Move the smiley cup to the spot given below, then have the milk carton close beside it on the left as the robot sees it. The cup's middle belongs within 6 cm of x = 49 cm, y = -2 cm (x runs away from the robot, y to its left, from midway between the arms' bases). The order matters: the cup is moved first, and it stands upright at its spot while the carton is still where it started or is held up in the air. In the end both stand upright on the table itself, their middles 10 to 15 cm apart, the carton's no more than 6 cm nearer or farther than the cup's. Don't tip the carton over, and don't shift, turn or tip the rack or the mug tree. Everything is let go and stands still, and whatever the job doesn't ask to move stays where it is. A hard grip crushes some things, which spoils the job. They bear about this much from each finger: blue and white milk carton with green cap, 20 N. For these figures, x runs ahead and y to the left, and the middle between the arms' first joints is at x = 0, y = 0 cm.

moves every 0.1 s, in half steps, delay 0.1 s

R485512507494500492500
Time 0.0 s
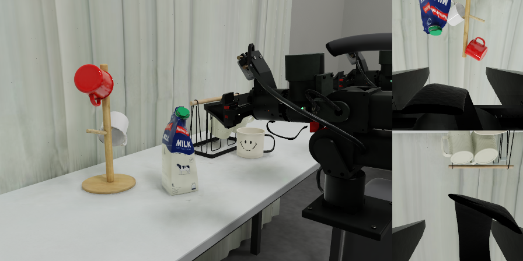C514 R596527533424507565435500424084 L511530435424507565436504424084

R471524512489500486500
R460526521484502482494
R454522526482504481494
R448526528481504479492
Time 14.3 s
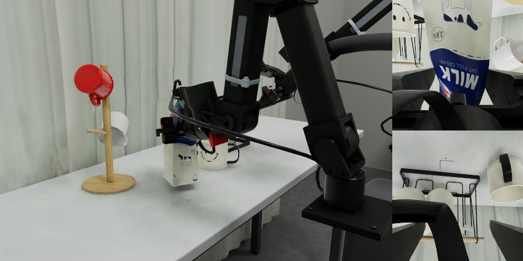C514 R549548532440569540446501416083 L490554477462526589408499461065

hold
L497496500
L497496500
L498496501
L498496501
L498496501
hold
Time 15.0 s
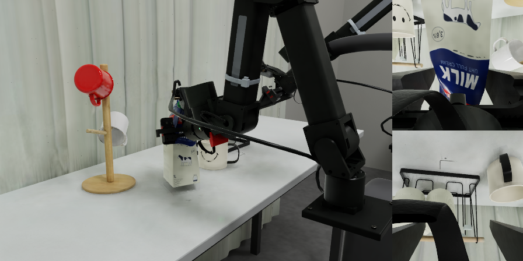C514 R549548532440569540446501416083 L490554477462526589408499461065

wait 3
L504500528
L509500557
L514504570
L512508570
L509510559
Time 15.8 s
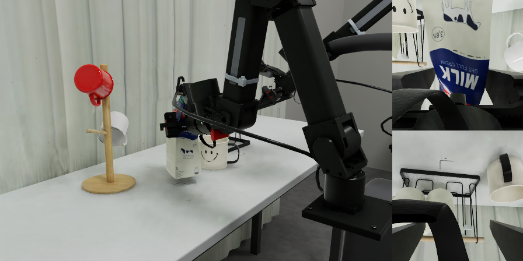C514 R549548532440569540446501416083 L491553489462524589408498461065

L506524536
L502538519
L499538506
L498526501
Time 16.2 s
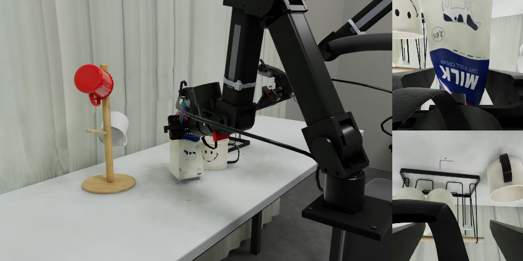C514 R549548532440569540446501416083 L493559496462526589408499461065

L498514501500500500519
L498506501500500500519
L500508497499500498511
L500508497
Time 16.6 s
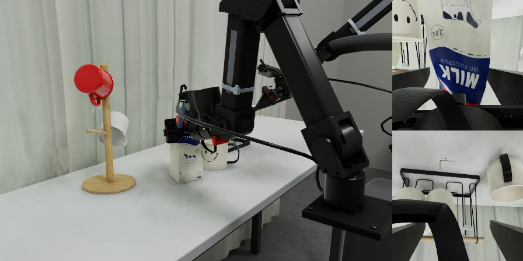C514 R549548532440569540446501416083 L492559496461525589408498461082

L500510497
L500510497
L516482459
L533454423
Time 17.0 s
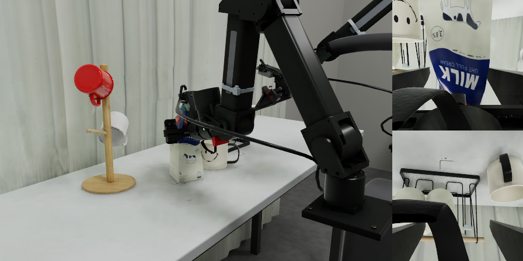C514 R549548532440569540446501416083 L494559493462526588408499460082

L536432406
L533434406
L508434407
L488434407
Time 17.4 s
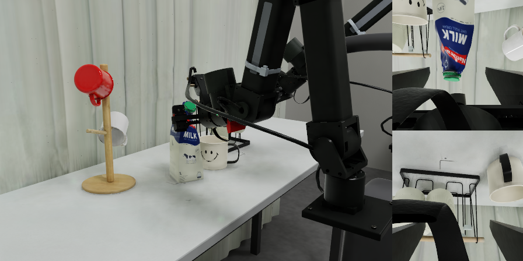C514 R549548532440569540446501416083 L498545477460524589409499459082

L492466445
L506502482495504497500
L509512498
hold
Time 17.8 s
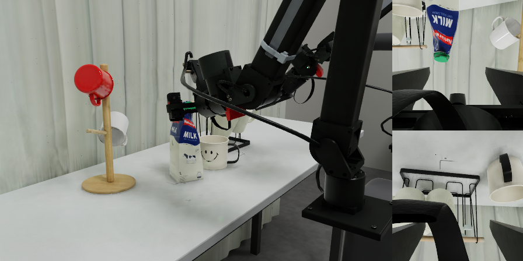C514 R549548532440569540446501416083 L496539468461525589408500460082

hold
hold
hold
hold
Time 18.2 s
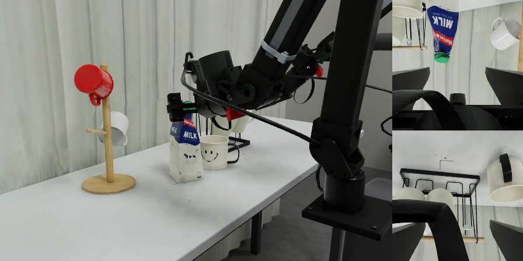C514 R549548532440569540446501416083 L496539467461526588408500460082

hold
hold
hold
hold
